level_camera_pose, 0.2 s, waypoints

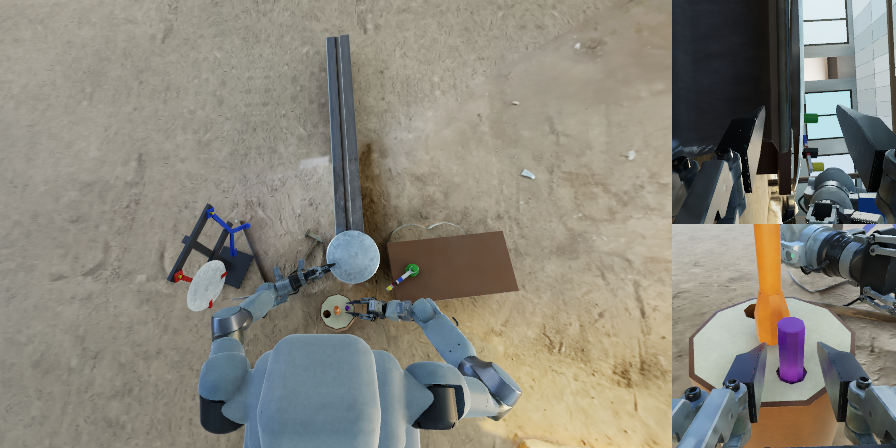R 35 1371 173, -93 34 10, 10 -1 99, 35. L -25 1377 344, 92 -8 38, -6 -100 -5, 46. Camera 1516, -1 93 36, 100 1 0
R509843293407534510510499599035 L494844336592492538494400495046

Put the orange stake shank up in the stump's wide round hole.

R508832292407534509510500599036 L483844331590492543490401502047
